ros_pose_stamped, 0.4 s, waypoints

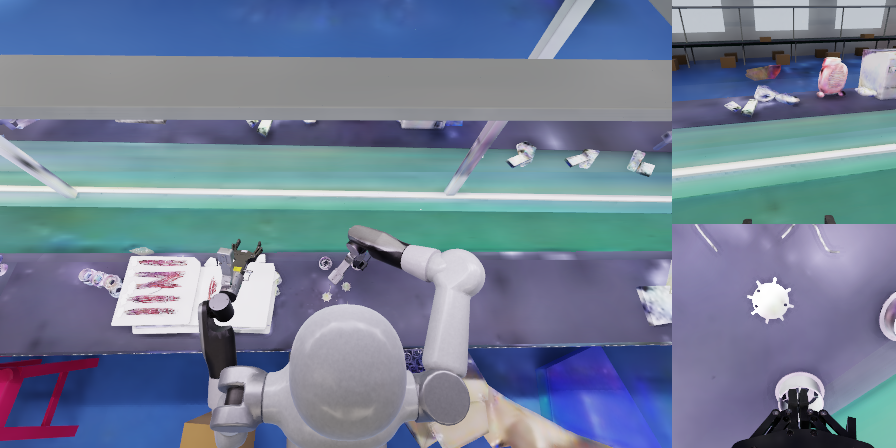R 447 -84 49, 0 -1 -100, 69 72 0, 1. L 467 321 228, 95 -13 -28, -13 -99 0, 69. Camera 54 23 1224, 45 -2 -89, 0 -100 2
right_pose: {position: {x: 0.4467, y: -0.0837, z: 0.0485}, orientation: {x: 0.371, y: 0.929, z: -0.003, w: 0.002}}
right_gripper: {position: 0.0014}
left_pose: {position: {x: 0.4669, y: 0.3205, z: 0.2279}, orientation: {x: 0.799, y: -0.054, z: 0.597, w: 0.039}}
left_gripper: {position: 0.0694}

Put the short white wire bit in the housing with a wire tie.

right_pose: {position: {x: 0.4648, y: -0.0941, z: 0.0438}, orientation: {x: 0.353, y: 0.936, z: 0.000, w: 0.002}}
right_gripper: {position: 0.0005}
